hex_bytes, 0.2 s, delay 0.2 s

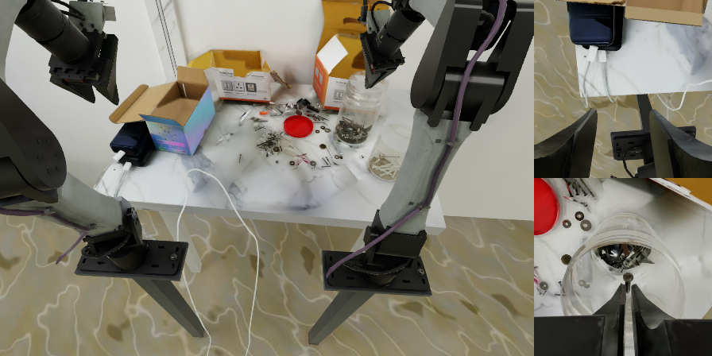R 269 398 633, -12 89 43, 96 0 27, 5. L -314 333 464, 7 89 45, 99 -1 -14, 46. Camera 571, 2 78 62, 100 -2 0

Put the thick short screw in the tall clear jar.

7EF80D8157F77E8808FFF8008008008008008007A0
